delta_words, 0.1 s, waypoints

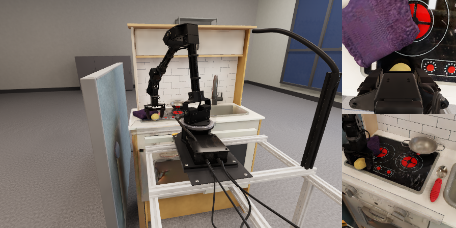R -77 281 773, -1 100 1, 96 1 27, 56. Camera 364, 0 33 94, 100 1 0

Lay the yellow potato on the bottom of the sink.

R right 1 near 1 tipaway 0 close 6
